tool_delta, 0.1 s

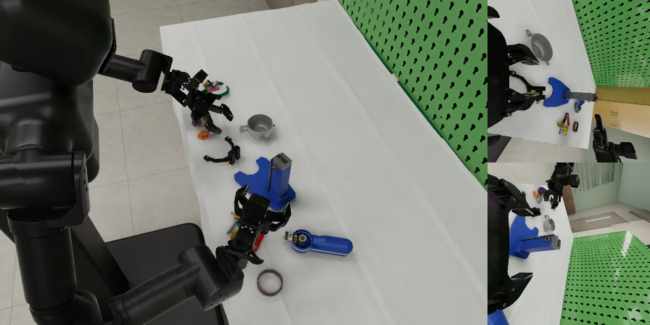R 70 875 579, 39 19 90, 90 12 -41, 105. L -59 949 896, 76 44 -47, -54 4 -84, 61. Camera 1050, 0 79 61, 100 0 0

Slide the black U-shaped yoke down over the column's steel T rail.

R495492500505498500500 L490513496495497501501
